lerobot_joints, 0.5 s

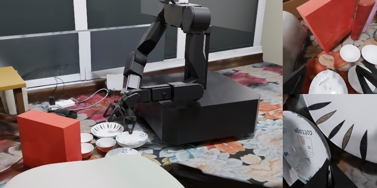R joints -31 5 88 -51 -114 -21 15, 433 64 31, 9 50 -86, -16 -85 -51, 4. L joints 6 -9 -1 85 -1 0 -33, 606 277 240, 84 11 -54, 1 -98 -18, 99. Torso joints 328. Base. Camera 885 1715 895, -28 -90 -34, -95 30 0
{"right_j1.pos": -31.1, "right_j2.pos": 5.1, "right_j3.pos": 88.5, "right_j4.pos": -50.7, "right_j5.pos": -113.8, "right_j6.pos": -21.4, "right_j7.pos": 15.0, "right_grip.pos": 4, "left_j1.pos": 5.6, "left_j2.pos": -9.0, "left_j3.pos": -0.5, "left_j4.pos": 84.5, "left_j5.pos": -1.3, "left_j6.pos": 0.5, "left_j7.pos": -33.2, "left_grip.pos": 99, "t1.pos": 328.2, "forward.pos": 0.0, "left.pos": 0.0, "turn_left.pos": 0.0}

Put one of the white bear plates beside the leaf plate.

{"right_j1.pos": -32.4, "right_j2.pos": 10.3, "right_j3.pos": 87.4, "right_j4.pos": -65.6, "right_j5.pos": -116.0, "right_j6.pos": -34.7, "right_j7.pos": 12.6, "right_grip.pos": 0, "left_j1.pos": 5.6, "left_j2.pos": -9.0, "left_j3.pos": -0.5, "left_j4.pos": 84.5, "left_j5.pos": -1.3, "left_j6.pos": 0.5, "left_j7.pos": -33.2, "left_grip.pos": 99, "t1.pos": 328.2, "forward.pos": -0.1, "left.pos": 0.1, "turn_left.pos": 0.0}
